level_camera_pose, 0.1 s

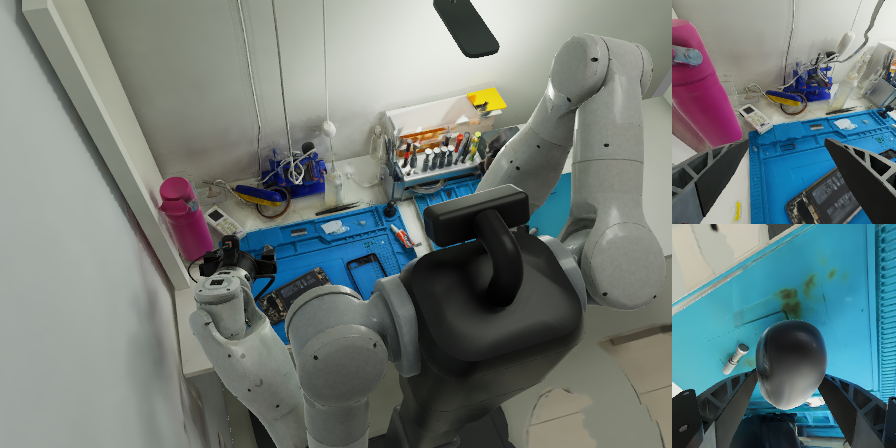R 360 1089 680, 21 92 34, -97 16 17, 60. L -188 990 577, 2 58 81, 100 -5 0, 80. Camera 1168, 0 84 54, 100 0 0
R590772420521592534403516517060 L453748394502558581600495500080

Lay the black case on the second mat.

R590775420521592534403517516019
